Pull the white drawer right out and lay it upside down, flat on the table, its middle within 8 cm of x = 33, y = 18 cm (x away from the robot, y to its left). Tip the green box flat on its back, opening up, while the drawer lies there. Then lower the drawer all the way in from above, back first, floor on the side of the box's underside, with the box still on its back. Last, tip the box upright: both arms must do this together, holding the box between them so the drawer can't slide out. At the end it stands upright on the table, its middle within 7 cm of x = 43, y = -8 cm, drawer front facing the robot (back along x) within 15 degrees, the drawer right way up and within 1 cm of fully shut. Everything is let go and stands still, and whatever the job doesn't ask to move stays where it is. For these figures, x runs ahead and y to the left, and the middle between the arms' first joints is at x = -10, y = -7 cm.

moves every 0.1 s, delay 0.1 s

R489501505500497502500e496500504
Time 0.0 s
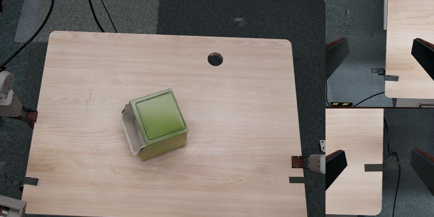C567 R596781331501595532600499500078e609772254 L395782356498600500600502496078e386760294

R460503517499489509500e484500514
R423501531499480517500e469499526
R390492538500473524500e457496536
R369478536502469529500e450491540
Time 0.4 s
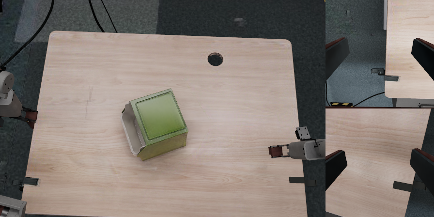C567 R572781342476592530596518522078e601771261 L395782356498600500600502496078e386760294

R360463527503469531500e447486541
R366451515503472529500e448482538
R383447504502475526500e452480533
R413455498501481520500e463482524
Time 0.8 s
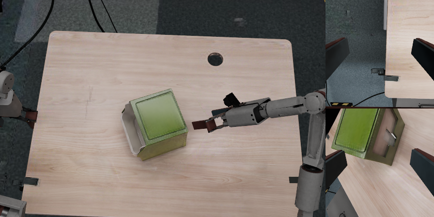C567 R515763355428568514561551561078e582765278 L395782356498600500600502496078e386760294

R448471496501489512500e477489513
R481489497500496504500e491496505
R498500498
R501502499
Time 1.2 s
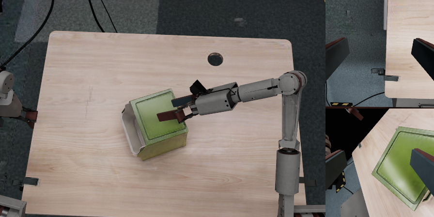C567 R495752355417556504542558570078e573761284 L395782356498600500600502496078e386760294

R500502499
R500502499
R501502499
hold
L502502500499500498500e501500500
L507507500498500494500e506501500
L515512500496501488500e512502499
L524517499494501482500e517502500
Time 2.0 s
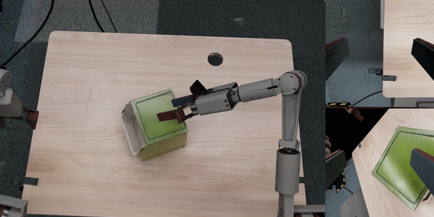C567 R495752355417556504543558569078e573761284 L397784355505600497600495495078e388760293

L532519498493501476500e521502500
L541518498493501471500e525501499
L549514498495500466500e529501499
L556508499496499463500e531500498
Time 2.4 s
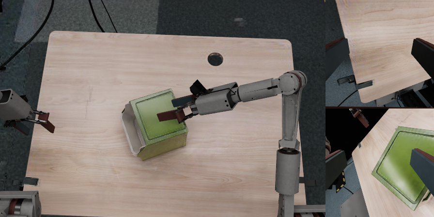C567 R495752355417556504543558569078e573761284 L413792354542590485590457495078e398761292

L559501501498497461500e532499498
L558493503500496460500e533498497
L555486504501494461500e531497497
L548480507502492464500e530497496
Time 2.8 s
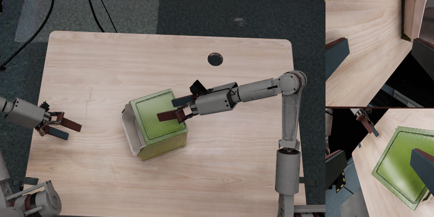C567 R495752355417556504543558569078e573761284 L438791354585550485551414500078e411761291

L539479508503492468500e527496497
L530480507503492474500e522496497
L520484506501494481500e517497497
L511491504501496489500e509498499
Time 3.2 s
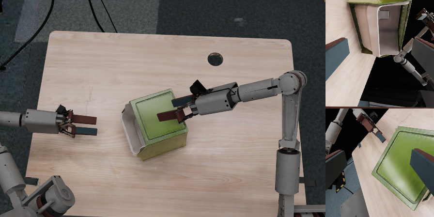C567 R495752355417556504543558569078e573761284 L454783356600509496509400501078e421759289

L504497501501498496500e504499499
hold
hold
hold
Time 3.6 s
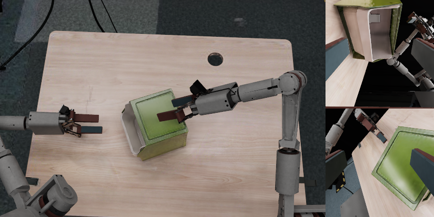C567 R495752355417556504543558569078e573761284 L456781357600502499502400501078e424759288

hold
R499502500500500500471 L505503497499496501460
R498504500500500500471 L509506495499492502460
R498504500500500500480 L510506493500492502470
R498504500 L509506493500492502489e518509472
